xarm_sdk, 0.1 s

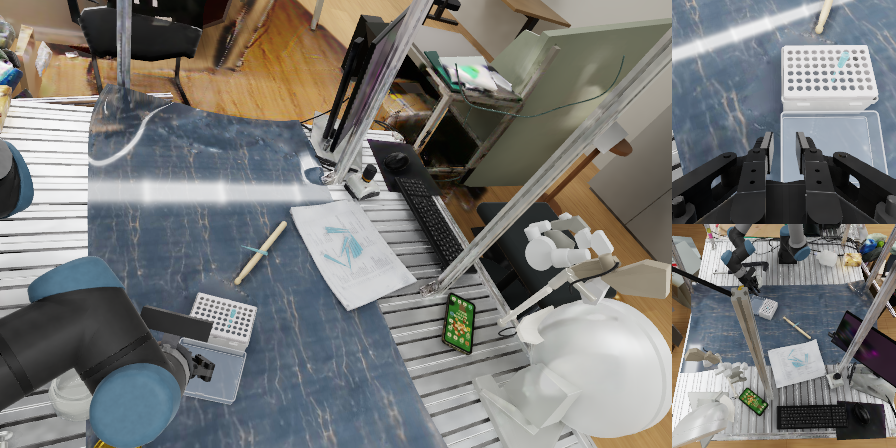R 398 -208 90, 23 52 -82, 91 -41 0, 22. Camera 325 -508 782, 46 56 -69, 89 -31 34
arm.set_servo_cartesian([397.9, -207.9, 89.6, -179.8, -34.6, 65.9])
arm.set_gripper_position(217)

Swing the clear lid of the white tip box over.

arm.set_servo_cartesian([398.2, -207.5, 67.0, -179.9, -31.8, 66.1])
